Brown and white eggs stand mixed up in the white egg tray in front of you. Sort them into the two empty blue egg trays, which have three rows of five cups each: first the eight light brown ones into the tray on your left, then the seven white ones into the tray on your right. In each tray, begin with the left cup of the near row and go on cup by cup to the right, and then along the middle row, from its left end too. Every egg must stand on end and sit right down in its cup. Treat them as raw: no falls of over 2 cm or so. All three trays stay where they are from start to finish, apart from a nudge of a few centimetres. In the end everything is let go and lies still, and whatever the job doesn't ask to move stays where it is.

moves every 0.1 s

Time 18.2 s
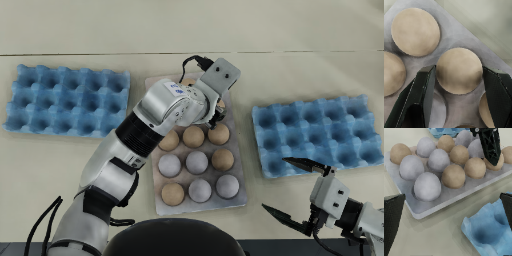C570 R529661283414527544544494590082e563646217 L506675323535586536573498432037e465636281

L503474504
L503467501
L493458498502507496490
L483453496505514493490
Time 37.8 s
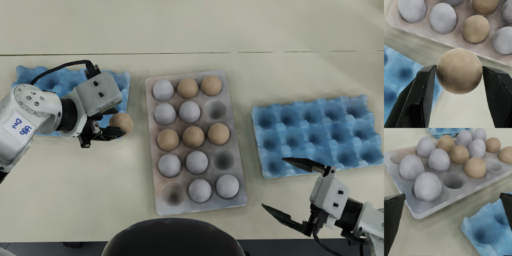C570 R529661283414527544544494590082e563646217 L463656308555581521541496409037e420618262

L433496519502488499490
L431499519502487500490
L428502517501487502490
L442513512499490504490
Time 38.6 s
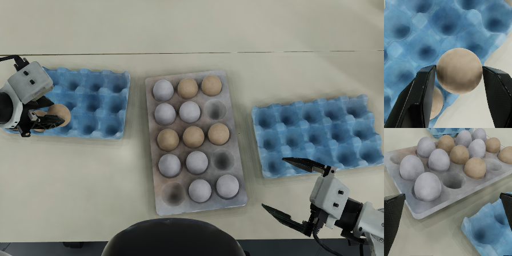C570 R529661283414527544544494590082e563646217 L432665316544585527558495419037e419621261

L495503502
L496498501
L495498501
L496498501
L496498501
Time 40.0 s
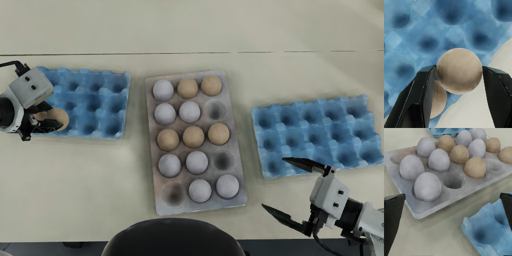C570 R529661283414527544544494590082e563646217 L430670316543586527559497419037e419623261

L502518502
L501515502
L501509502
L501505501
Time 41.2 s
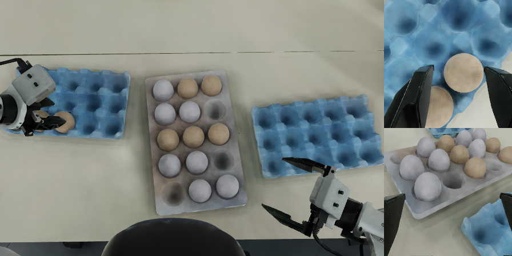C570 R529661283414527544544494590082e563646217 L430669319543586530560498420042e420623262

L507479496499502500500
L516486494499504500500
L537493492499508500500
L555495492499512500500
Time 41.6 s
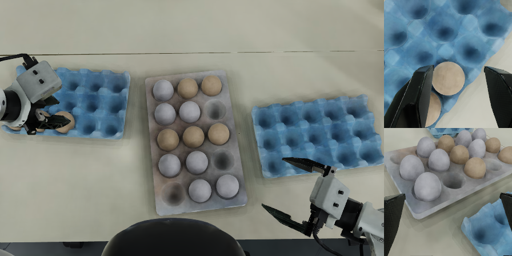C570 R529661283414527544544494590082e563646217 L437665316544586526555497416042e420621262

L568497491500515499500
L569498491500515499500
L568499490500515500500
L568498491500515500500
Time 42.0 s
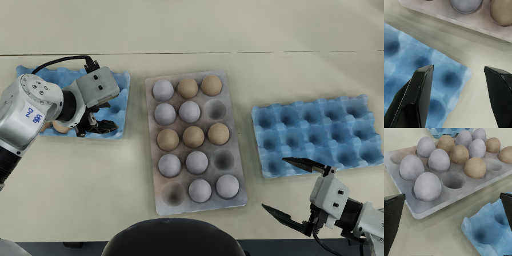C570 R529661283414527544544494590082e563646217 L457664314548586518540497409042e422621266

L566502490499515500500e525513526
L564505489499514500500e529515527
L563505493501514501500
L561505495502513501500
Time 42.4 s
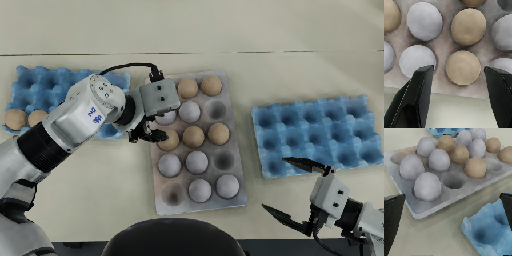C570 R529661283414527544544494590082e563646217 L484666310551586506519495402042e434626276

L547505497502510501500
L529506499501506501500
L513503502
L507500501
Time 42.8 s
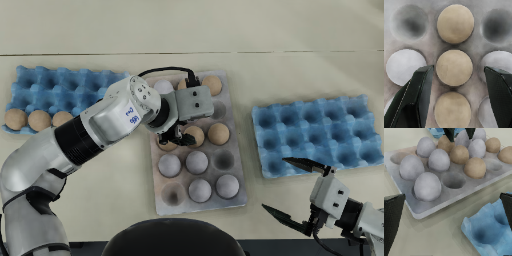C570 R529661283414527544544494590082e563646217 L494668309551586502512495401042e442628280

L502498502
L502497501
L502497500
L502497501
L502498500
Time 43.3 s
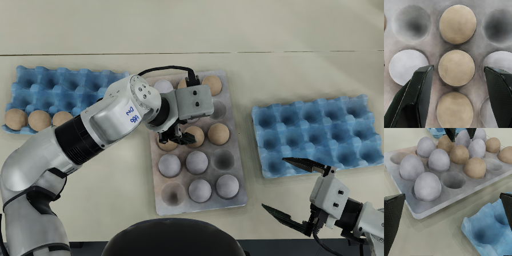C570 R529661283414527544544494590082e563646217 L494668310551586503513496401042e442628280

L502499500
hold
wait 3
L500504499
L500509497
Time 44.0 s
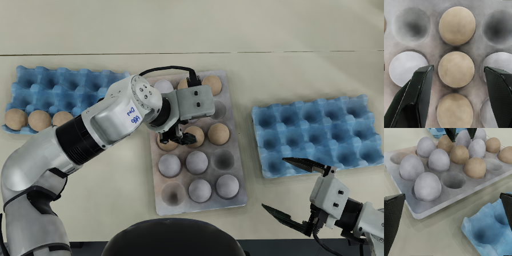C570 R529661283414527544544494590082e563646217 L494668309551586503512496401042e442628280

L500516497
L500519499
L500517501
L499516502
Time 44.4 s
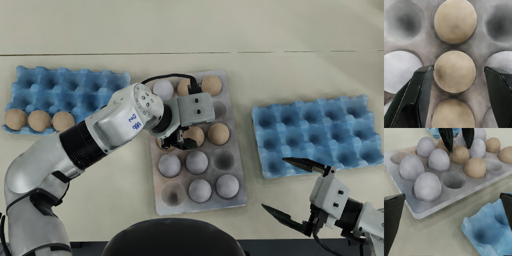C570 R529661283414527544544494590082e563646217 L495673309551586503511497401042e442631279

L499511502
L499507501
L499504500
L498504500
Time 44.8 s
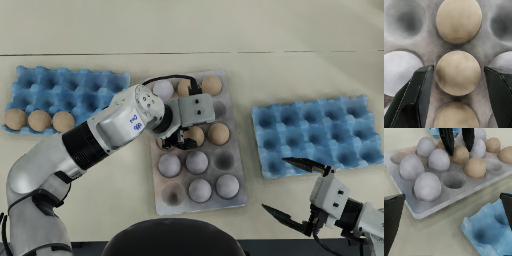C570 R529661283414527544544494590082e563646217 L495674309551586503511497401042e442632279

L498504499499499501485
L498504499499499501485
L499503499499499501490
L499502499499499501490
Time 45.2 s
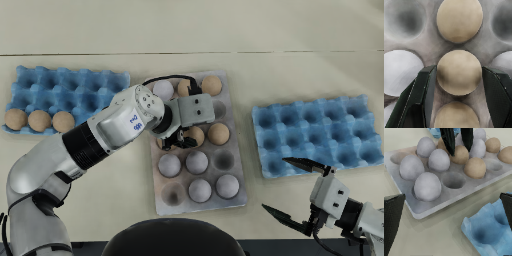C570 R529661283414527544544494590082e563646217 L495675309551586503512497401036e442632279

L499502499499499500491
L499502499
L499502499
L500495501
L500488503
L500475503
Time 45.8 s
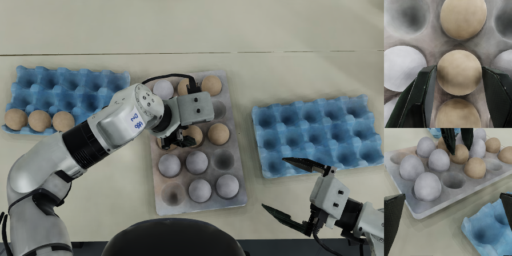C570 R529661283414527544544494590082e563646217 L494674310550587504514497401036e442631280

L503462503
L494459502501500499490
L486462500500498499490
L465471501500493499490
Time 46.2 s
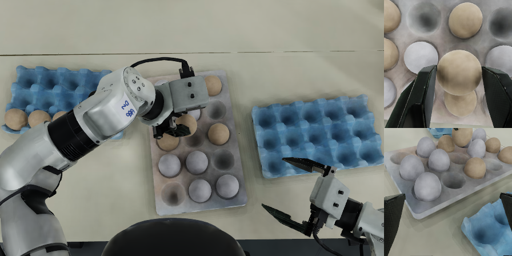C570 R529661283414527544544494590082e563646217 L490662311549587506517497402036e439624279

L451478503500490498490
L441486505501488498490
L442491505502488497490
L443492507502489497490
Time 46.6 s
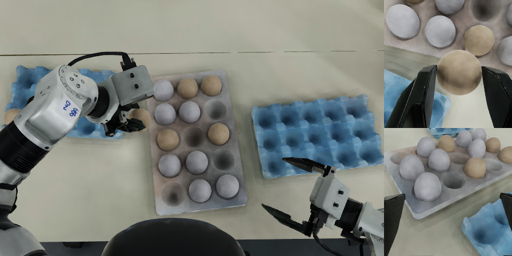C570 R529661283414527544544494590082e563646217 L468660312547588513534496406036e427621271

L442491509503488498490
L441494510503488498490
L436498510503487499490
L452505508503491499490
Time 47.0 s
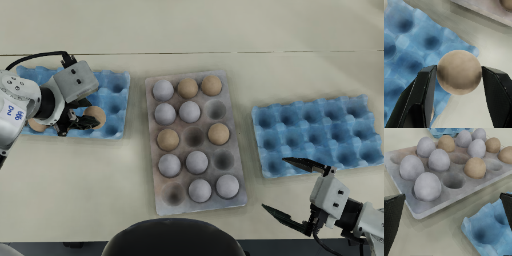C570 R529661283414527544544494590082e563646217 L450660314545587520547495412036e421620264

L467510507503494499490
L485511506503497499490
L493508507503499499490
L499502506
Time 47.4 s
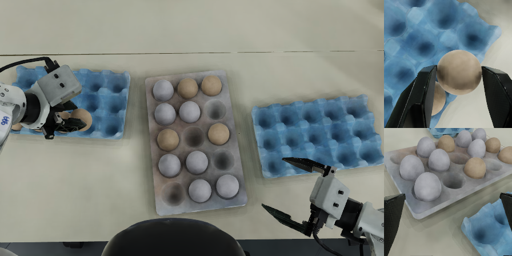C570 R529661283414527544544494590082e563646217 L442666315545587522552495414036e420622262

L500498504
L499496502
L499496502
L499496502
L499496502
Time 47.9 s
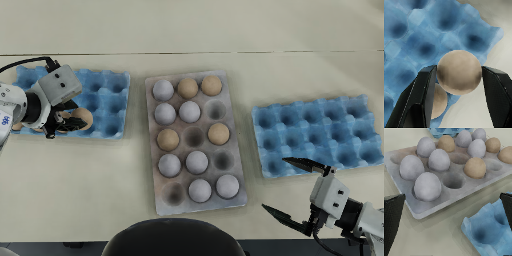C570 R529661283414527544544494590082e563646217 L442666316545586523551496414036e420622262

L499496502
L499497501
L499498501
hold
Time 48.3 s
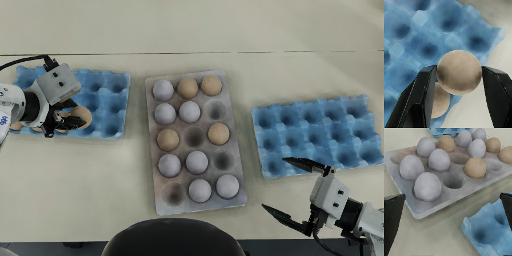C570 R529661283414527544544494590082e563646217 L442666316545586524551497414036e420623262

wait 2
L501505500
L501510499
L501517499
L502521500
L502519501
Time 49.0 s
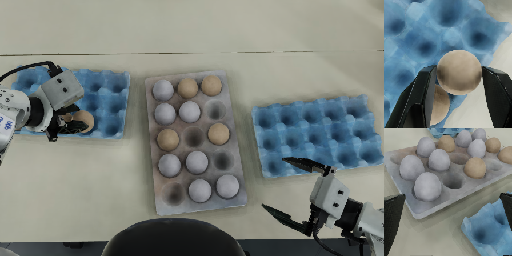C570 R529661283414527544544494590082e563646217 L442671316545586524551497414036e420625262

L501516501
L501510501
L501507500
L500504499499500500514
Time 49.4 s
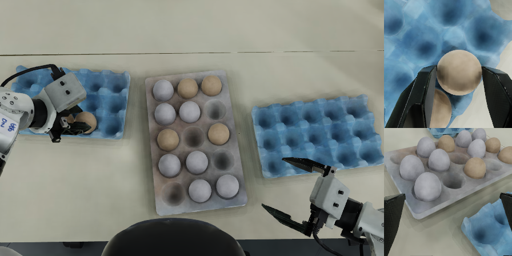C570 R529661283414527544544494590082e563646217 L442673317546586524551497414037e420626262

L500504499499500500506
L501504499
L501504498
L501503498
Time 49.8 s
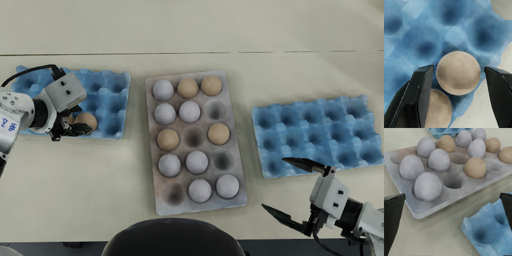C570 R529661283414527544544494590082e563646217 L442674317546586524551497414042e421626263

L500502499
hold
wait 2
L501492501
L501485503
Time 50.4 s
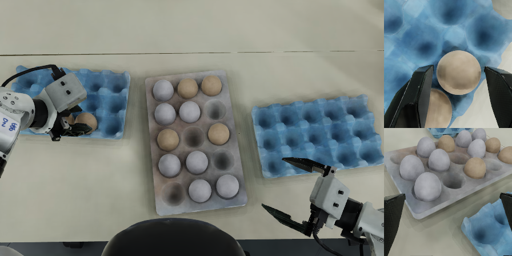C570 R529661283414527544544494590082e563646217 L442674317545586524552496415042e421626263

L500477502
L499473500
L506478500500505501500
L515484502500510500500
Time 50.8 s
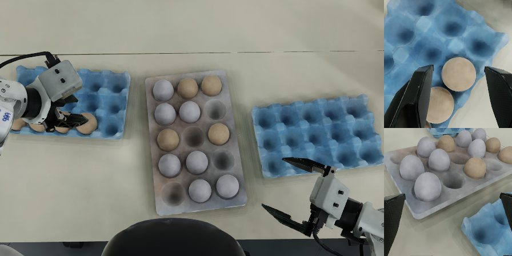C570 R529661283414527544544494590082e563646217 L443665318546586523549497413042e421623264

L533492510500509500500
L548496516500505500500
L557499520499498501500
L557500522499492502500
